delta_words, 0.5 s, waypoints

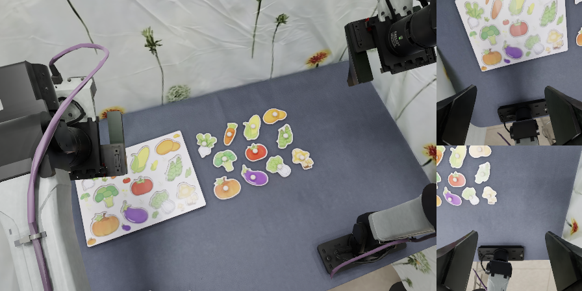R 291 506 394, -14 89 44, 95 0 30, 87. L -217 543 220, -4 90 44, 100 0 9, 86. Camera 822, 0 90 43, 100 0 0

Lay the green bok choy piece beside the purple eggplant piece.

R open 1 L left 48 up 30 near 4 ccw 12 tipright 1 open 1
